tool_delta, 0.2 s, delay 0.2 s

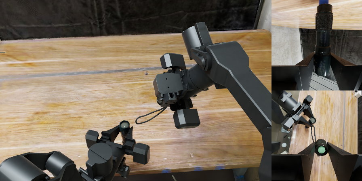R 71 530 494, -48 82 30, -17 -43 89, 23. L -31 666 503, 35 8 93, -94 6 34, 26. Camera 768, 0 71 71, 100 0 0

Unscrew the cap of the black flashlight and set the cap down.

R500500500500500500477 L501494497503498506474
